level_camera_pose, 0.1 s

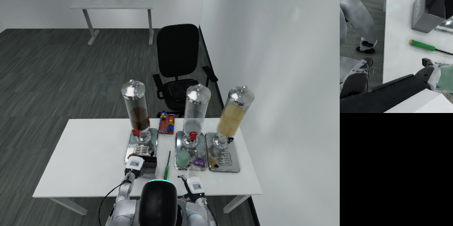R 61 1010 306, -60 78 18, -2 -24 97, 96, tips 12 79 173, 12 197 176, -1 112 104, -22 117 102, -41 127 102. L -162 993 398, 26 96 7, 10 -10 99, 35, tips 13 107 164, 20 165 177, 17 112 102, 38 117 97, 57 126 93. Camera 1108, 0 76 65, 100 0 0
R515752327440578518498476597096t500500500i500500500m500500500r500500500l500500500 L459748349526596507510490599035t500500500i500500500m500500500r500500500l500500500

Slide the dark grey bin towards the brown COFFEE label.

L462751347528596505510491599034
